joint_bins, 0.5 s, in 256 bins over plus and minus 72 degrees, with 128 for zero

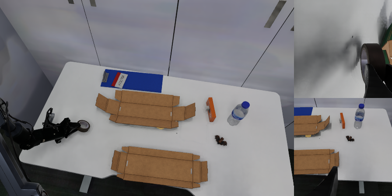R joints 1 -2 -27 2 69 -2, 97 -299 374, 78 5 -62, 7 -100 1, 100. L joints 40 143 -51 82 -53 -90, 341 377 51, 59 -52 -62, 47 -40 79, 18. Camera 17 -16 958, 51 10 -85, 19 -98 0

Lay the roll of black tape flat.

128 128 128 128 128 128 255 128 128 128 128 128 128 80
